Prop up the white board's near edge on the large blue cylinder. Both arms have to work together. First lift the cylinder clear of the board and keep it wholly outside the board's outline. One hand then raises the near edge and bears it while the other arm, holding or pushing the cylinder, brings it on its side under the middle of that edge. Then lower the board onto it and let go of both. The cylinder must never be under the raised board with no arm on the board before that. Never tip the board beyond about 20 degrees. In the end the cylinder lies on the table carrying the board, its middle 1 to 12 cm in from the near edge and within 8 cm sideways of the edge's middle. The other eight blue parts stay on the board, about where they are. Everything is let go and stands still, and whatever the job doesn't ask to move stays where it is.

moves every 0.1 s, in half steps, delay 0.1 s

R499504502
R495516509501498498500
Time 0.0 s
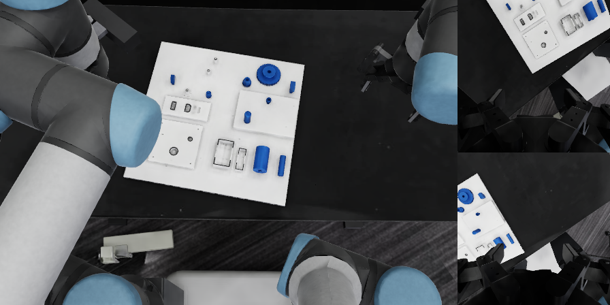C569 R569665341498600498579500439085 L448662337501600501576500435085

R488532519503494497500
R477552529504490495500
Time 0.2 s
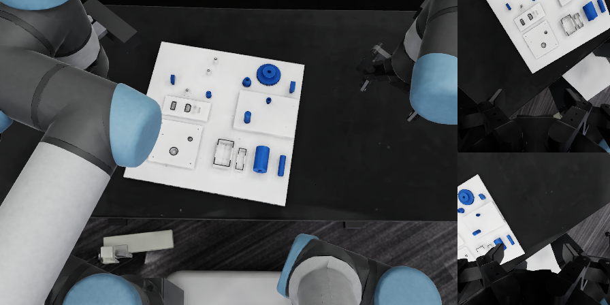C569 R569666342499600499579500439085 L448662337501600501576500435085

R467568534506486493500
R458582536507484491500
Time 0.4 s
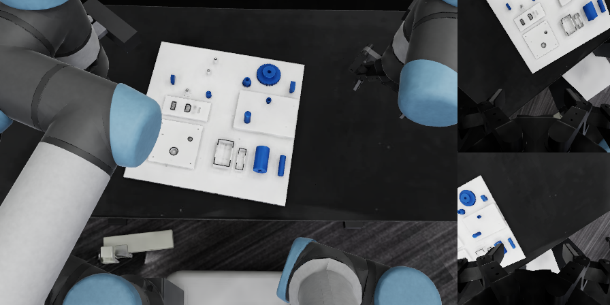C569 R567671345500600501582500442085 L448662337501600501576500435085

R446594534507482490500
R435602529509482490500
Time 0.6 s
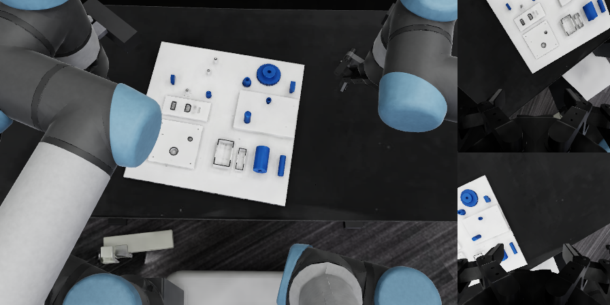C569 R563678349503600504585499447085 L448662337501600501576500435085

R426608520511480491500
R420610510513480491500
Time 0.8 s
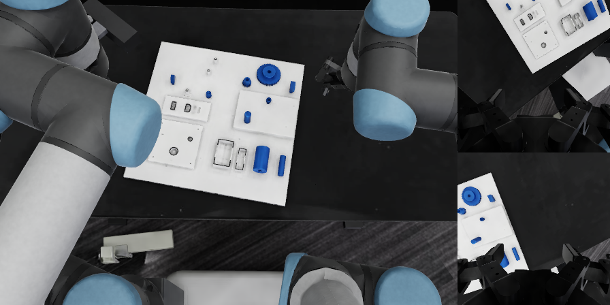C569 R557687352506600507587498452085 L448662337501600501576500435085

R414610496513478491500
R411608483513478491500
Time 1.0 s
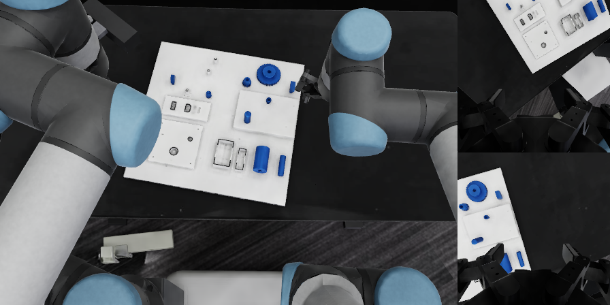C569 R549697353508599513590498457085 L448662337501600501576500435085

R412602466512478493500
R415594455514480494500
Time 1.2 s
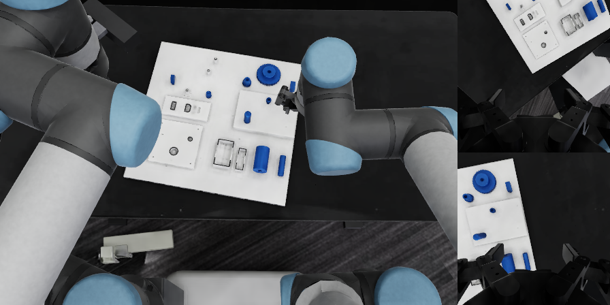C569 R541706352510598518593497464085 L448662337501600501576500435085

R422584444514480496500
R430576438514480496500
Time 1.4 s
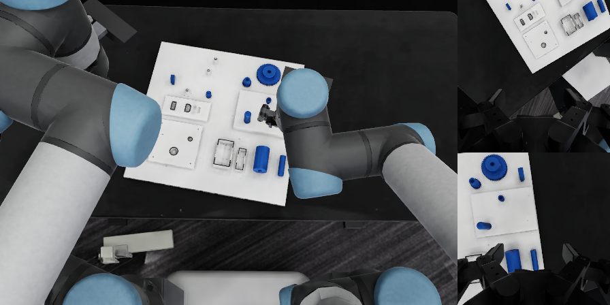C569 R533714348510597524595497470085 L448662337501600501576500435085

R442566435513482498500
R452554434513484499500
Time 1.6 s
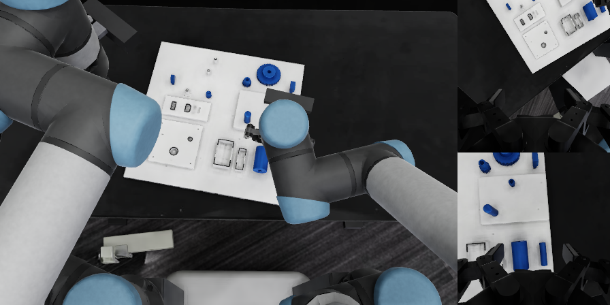C569 R527720343509595529597498476085 L448662337501600501576500435085

R463542439510488501500
R474532447506490500500
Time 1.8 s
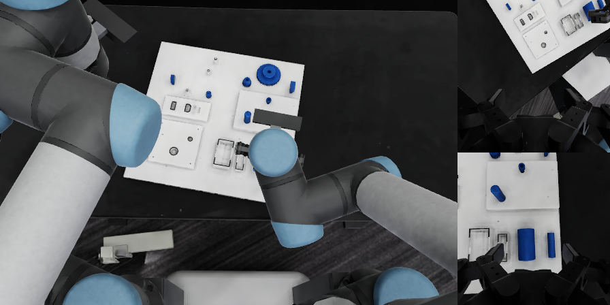C569 R523725338508594534598499481085 L448662337501600501576500435085

R483524460504492499500
R491516473
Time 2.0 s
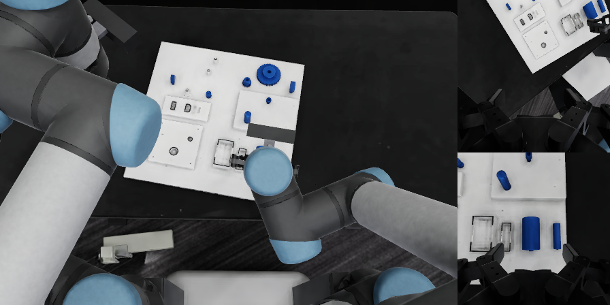C569 R520727333507593536599500483085 L448662337501600501576500435085

R496510484
R500506492
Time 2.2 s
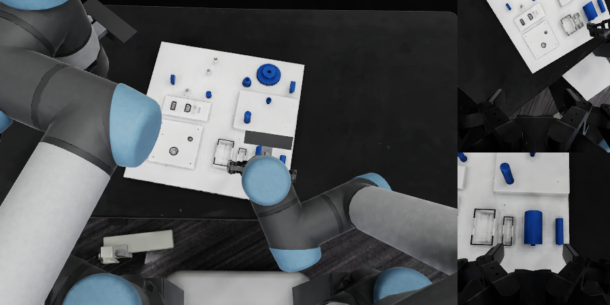C569 R519728332506593537599500485085 L448662337501600501576500435085

R502506494
R504504495
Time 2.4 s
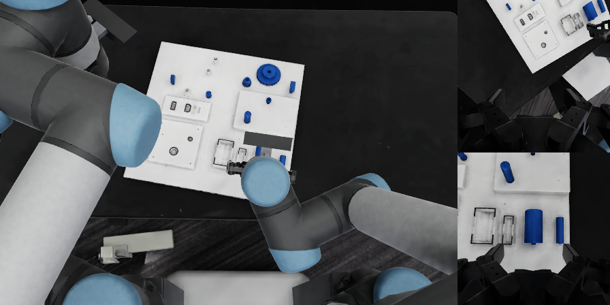C569 R519728331506593537599500485085 L448662337501600501576500435085

R502504494
R502504494
R501504496
hold
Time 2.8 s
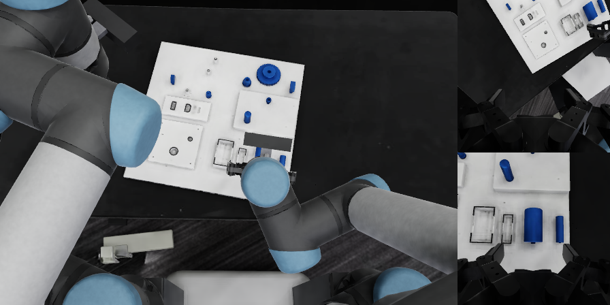C569 R519729331506593537599499485085 L448662337501600501576500435085

hold
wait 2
R499504502500500500460
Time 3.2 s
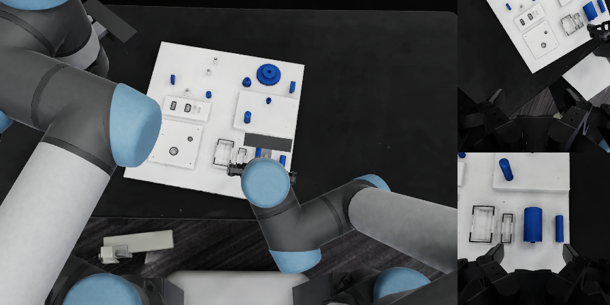C569 R519729331506593537599499485085 L448662337501600501576500435085

R499510504500502500460
R500512506500502500460
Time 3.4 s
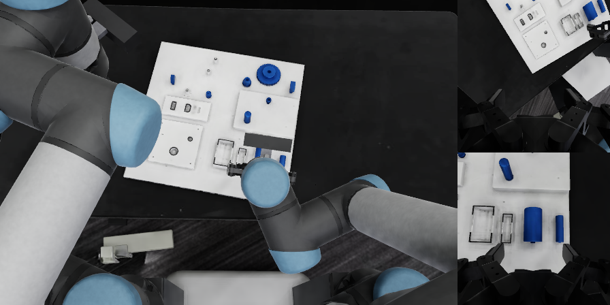C569 R519729331506593537599499485077 L448662337501600501576500435085

R500512506500502500473
R500514508500500500488
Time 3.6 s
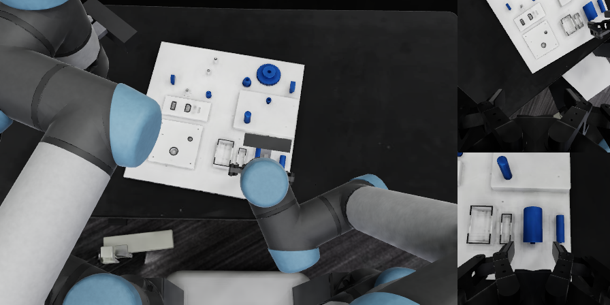C569 R519731331507593537599499484050 L448662337501600501576500435085

R500518508
R502520509
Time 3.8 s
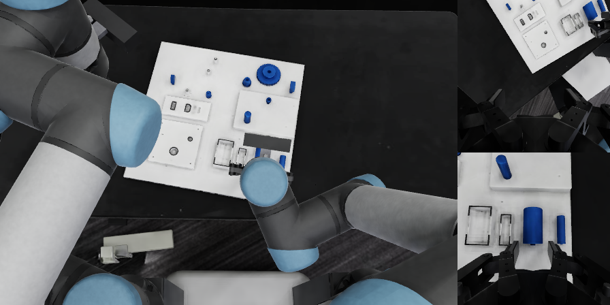C569 R519732332507593537599499484043 L448662337501600501576500435085

R502518509
R500512506
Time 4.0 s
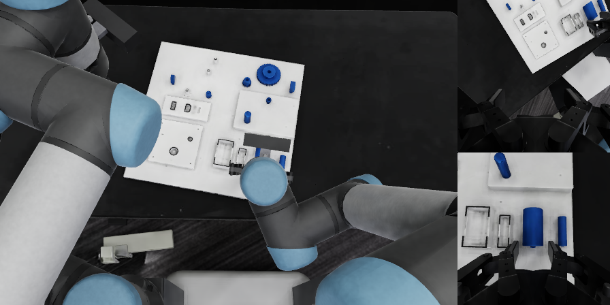C569 R519734333507593537599499484043 L448662337501600501576500435085

R499508504
R499502504500500500460
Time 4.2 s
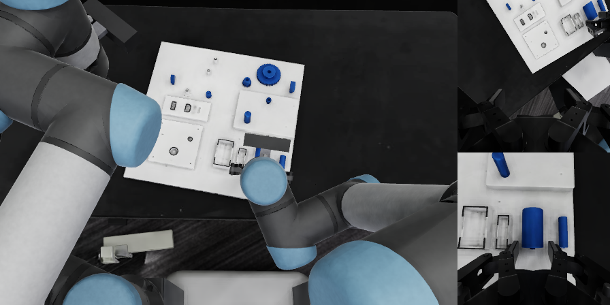C569 R519735333507593536599499484043 L448662337501600501576500435085

R499502502502500501460
R499500502502500501460
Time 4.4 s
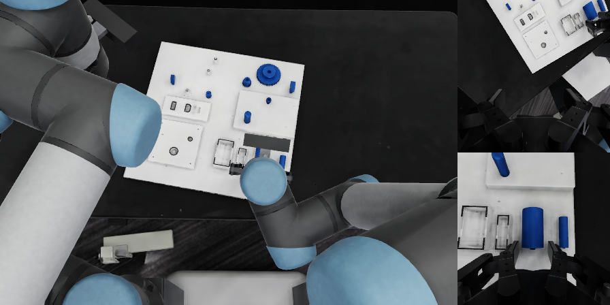C569 R519735333507593536599499484037 L448662337501600501576500435085

R499500502500500500469
R499500502498500499469
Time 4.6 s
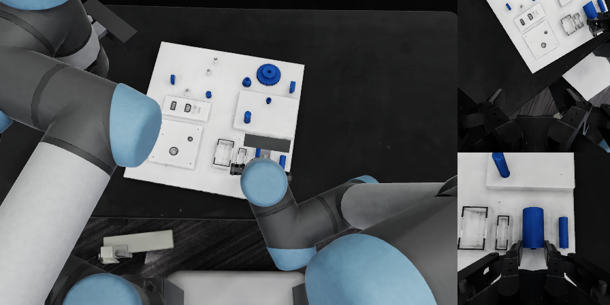C569 R519735333507593537599499484031 L448662337501600501576500435085

R499500502500500500469
hold
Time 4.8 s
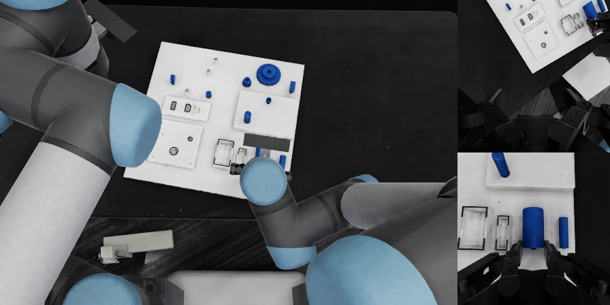C569 R519735333507593537599499484030 L448662337501600501576500435085

hold
hold
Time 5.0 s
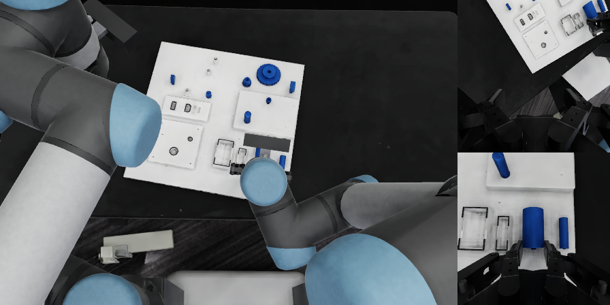C569 R519735333507593537599499484030 L448662337501600501576500435085

hold
R500466500
R500434500
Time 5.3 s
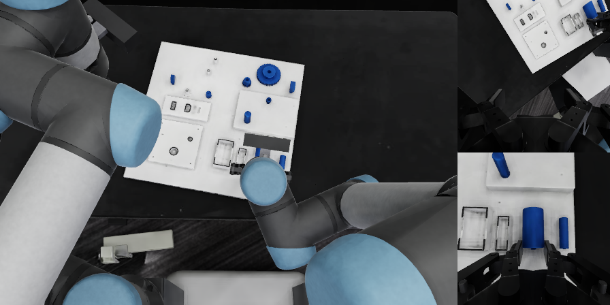C569 R519735333507593537599499484030 L448662337501600501576500435085

R499410502
R498410501
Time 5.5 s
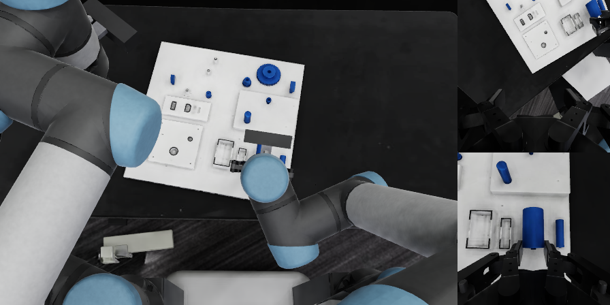C569 R520728333507593537599499484030 L448662337501600501576500435085

R497442503
R497472503
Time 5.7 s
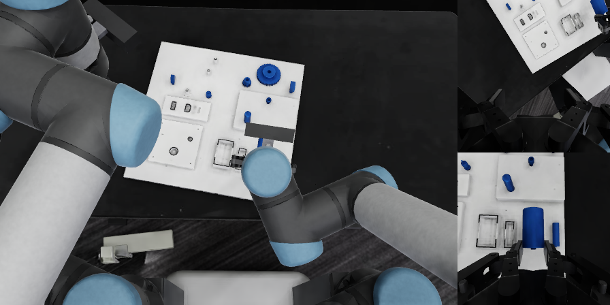C569 R520721333507593537599499484030 L448662337501600501576500435085

hold
R499496502
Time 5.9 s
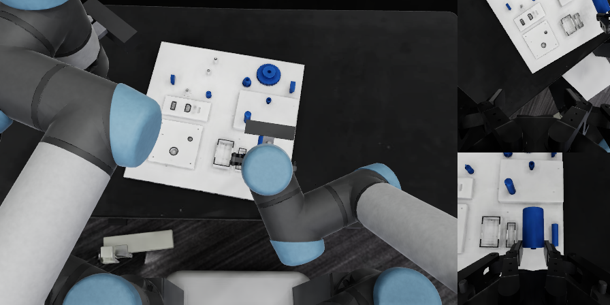C569 R519719333507593537599499484030 L448662337501600501576500435085

hold
R499496502
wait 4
R489502495
R466508474499498504490
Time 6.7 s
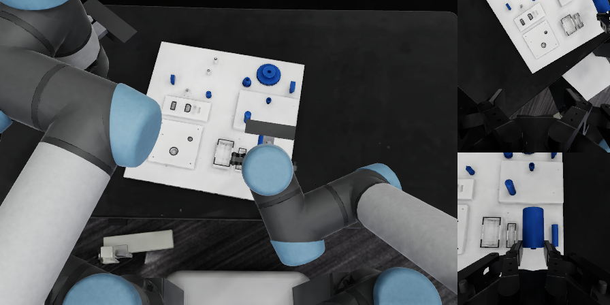C569 R519719333507593537599499484030 L448662337501600501576500435085

R433516445498498506490
R407524413497496510490
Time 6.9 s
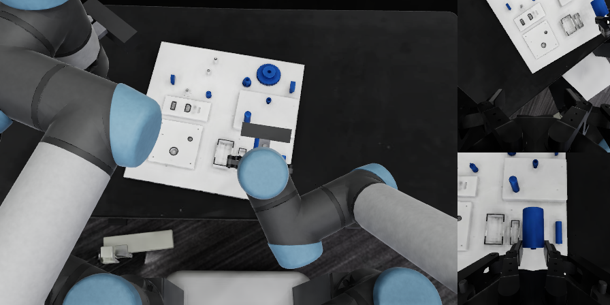C569 R516720331505593537599500485030 L448662337501600501576500435085

R395530388497496510490
R398532371497496510490
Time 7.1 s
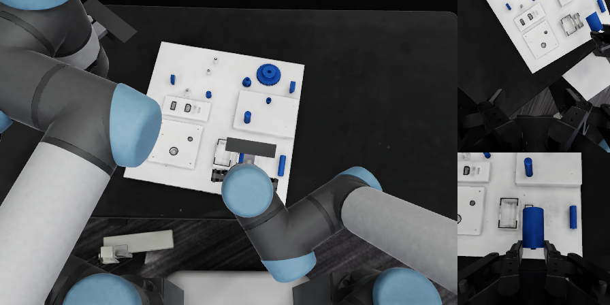C569 R507722322502593536599503486030 L448662337501600501576500435085

R410532364497498510490
R427530371498498508490
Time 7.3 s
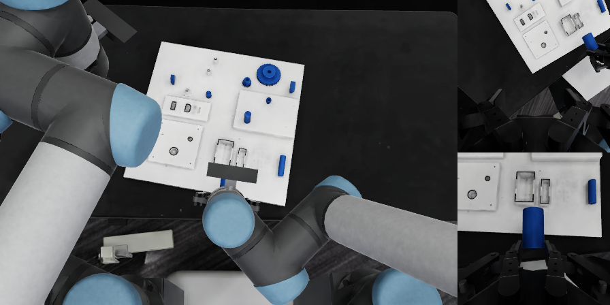C569 R497725310499593536599506487030 L448662337501600501576500435085

R448524391498498506490
R470516429
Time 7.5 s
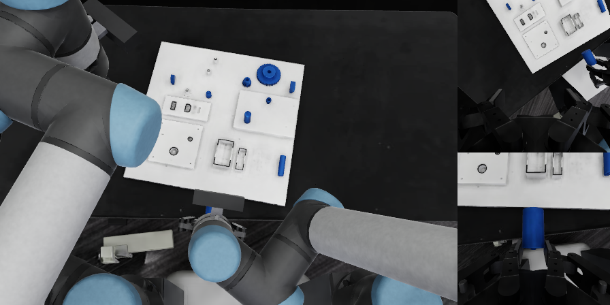C569 R491727299496594535599509487030 L448662337501600501576500435085

R489508468
R498504493
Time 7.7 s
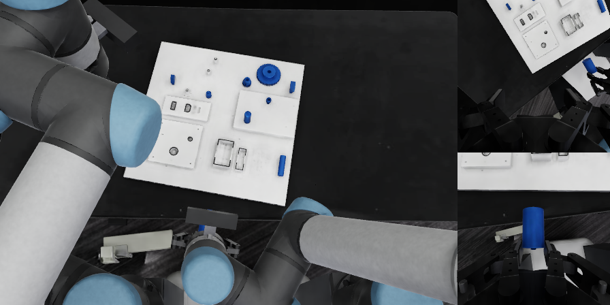C569 R488728293495594535599510488030 L448662337501600501576500435085

hold
hold
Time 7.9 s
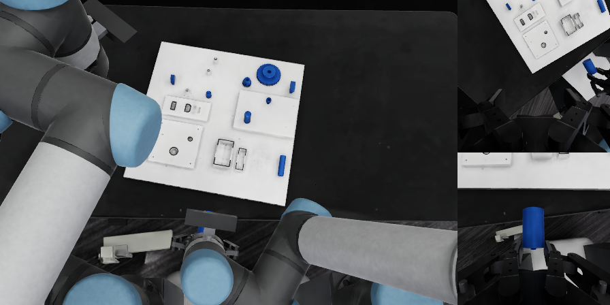C569 R488728292495594535599510488030 L448662337501600501576500435085

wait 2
L509508507498498499500
L531528523496492499500
L564560544492484500500
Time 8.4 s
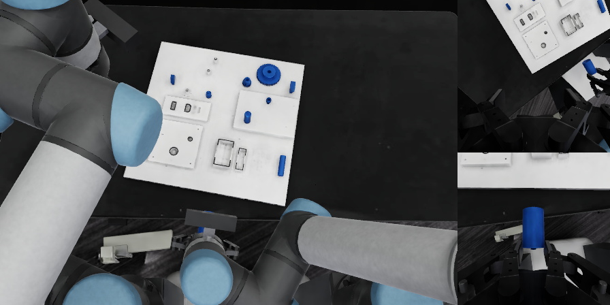C569 R488729292495594535599510488030 L449663338501600501576500435085

L595592559487476501500
L622624560483472501500
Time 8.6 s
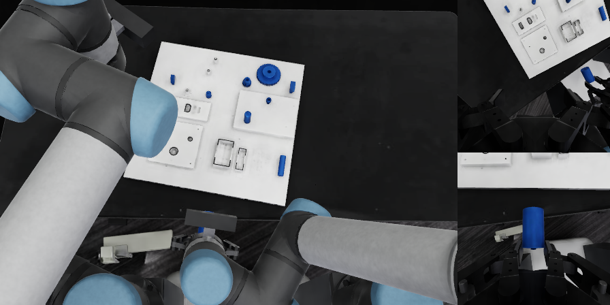C569 R488729292495594535599510488030 L455669342501600498580498440085

L639648553480466503500
L646666536479464507500
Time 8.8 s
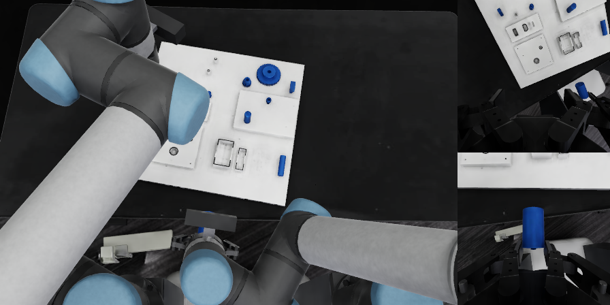C569 R488729292495594535599510488030 L466681348501600492585495448085

L643674516479462508500
L631674494480466511500
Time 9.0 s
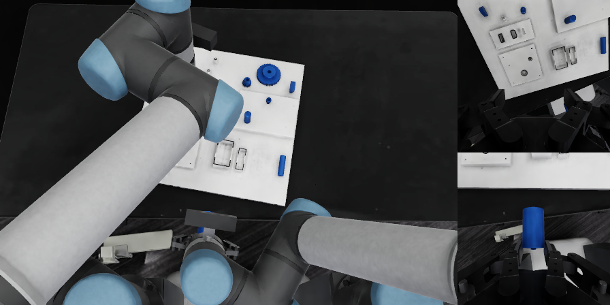C569 R488729292495594535599510488030 L480696351500599486591494459085

L612662478483468514500
L590642470485472515500
